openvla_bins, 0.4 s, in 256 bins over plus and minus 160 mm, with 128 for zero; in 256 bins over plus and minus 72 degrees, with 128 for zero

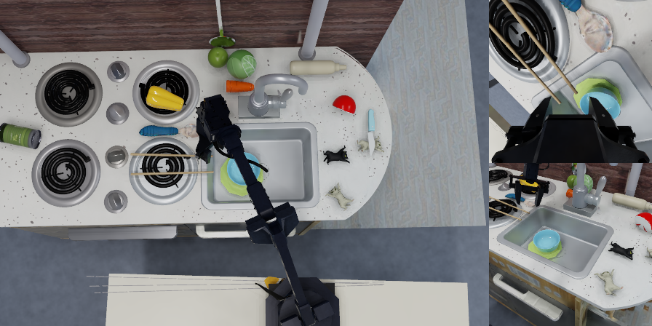R -69 -27 1291, -9 52 85, 61 -65 46, 43. Camera 1321, -1 -19 -98

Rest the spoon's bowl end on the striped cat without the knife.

78 101 133 161 132 81 198
